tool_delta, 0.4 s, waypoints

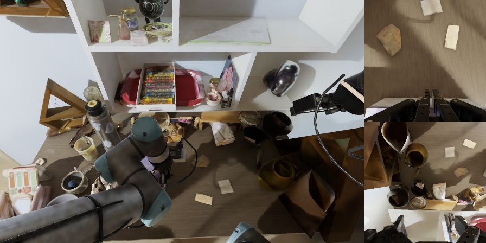R 334 316 312, -3 87 49, -100 1 -7, 88. L -37 672 289, 17 98 -1, -5 0 -100, 8. Camera 742, 2 76 65, 100 -2 0

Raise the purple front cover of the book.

L491500501500500500492
